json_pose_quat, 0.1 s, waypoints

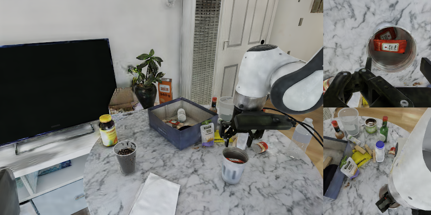R 447 60 172, 5 -6 -100, 74 67 -1, 75. Camera 268 608 587, 65 -62 -45, -70 -71 -2
{"arm": {"position": [0.447, 0.060, 0.172], "rotation": [0.033, 0.407, 0.913, -0.018], "gripper": 0.075}}

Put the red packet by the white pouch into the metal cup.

{"arm": {"position": [0.445, 0.059, 0.200], "rotation": [0.035, 0.394, 0.918, -0.012]}}
